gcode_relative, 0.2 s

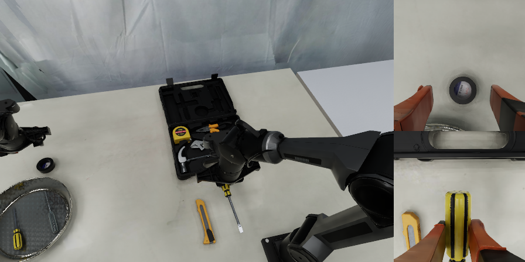R 206 -169 85, 12 -1 -99, 0 -100 1, 23. L 415 358 121, 42 9 -90, 19 -98 -1, 61. Camera -92 -15 717, 60 -15 -78, -21 -98 2

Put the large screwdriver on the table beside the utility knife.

T1 G91 G1 X-11.1 Y-1.8 Z-12.9 A-0.1 B0.2 C0.1 S0.0
T2 G91 G1 X0.0 Y0.0 Z0.0 A0.0 B0.0 C0.0 S61.6
